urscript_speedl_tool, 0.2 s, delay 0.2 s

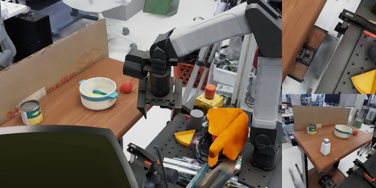R 54 616 801, 5 89 45, 100 0 -9, 74. Camera 687, 0 56 83, 100 0 0

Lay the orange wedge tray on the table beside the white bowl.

speedl(in_tool([-0.027, 0.040, 0.017, -0.12, -0.03, 0.16]), a=5)
rq_move(0)
